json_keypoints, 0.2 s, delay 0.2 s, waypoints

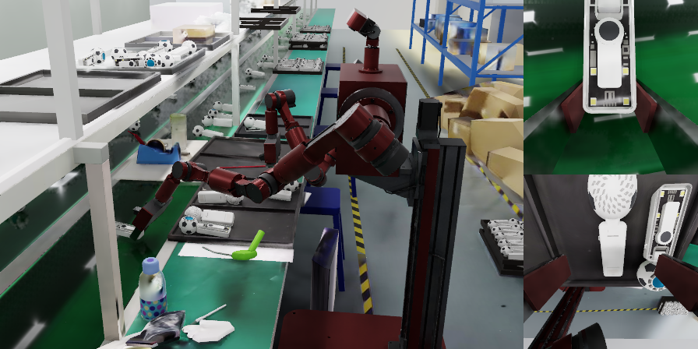R 329 -341 110, -5 0 -100, 1 -100 0, 92. L 735 62 25, 56 -6 -83, -13 -99 -1, 43. Camera 73 1705 861, 14 -93 -34, -99 -15 0
{"right": {"points": [334.9, -340.9, 230.3, 328.5, -285.1, 110.4, 329.2, -397.1, 110.6]}, "left": {"points": [667.6, 70.1, 123.9, 731.0, 31.1, 24.6, 739.0, 93.9, 25.2]}}

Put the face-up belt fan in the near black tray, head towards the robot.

{"right": {"points": [335.1, -339.3, 229.7, 328.9, -284.3, 109.5, 330.0, -396.2, 110.2]}, "left": {"points": [665.6, 70.6, 131.2, 732.8, 53.0, 32.8, 735.2, 72.8, 32.9]}}
